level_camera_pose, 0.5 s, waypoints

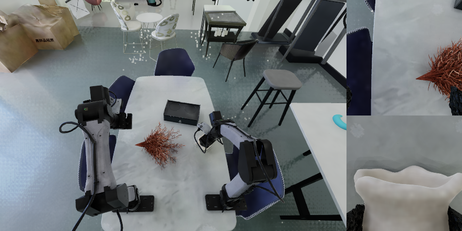R 216 788 452, -17 96 22, 75 -2 66, 73. L -233 538 393, -2 88 48, 100 0 5, 94. Camera 843, 2 77 64, 100 -2 0
R554697363483596522575498566073 L442634348498588548600500505094

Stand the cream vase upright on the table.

R554701361483597517573501568094
